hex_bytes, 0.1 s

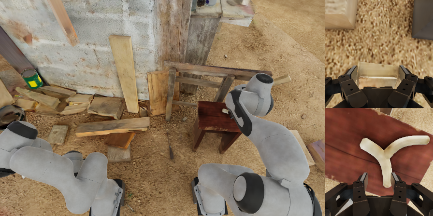R 436 870 514, 1 100 4, 96 -2 29, 43. L -488 1311 293, 38 92 6, 16 0 -99, 74. Camera 1376, 1 84 54, 100 -1 0

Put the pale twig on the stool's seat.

88A6B18037FD7EB88B8E788D7307B58047FA800994
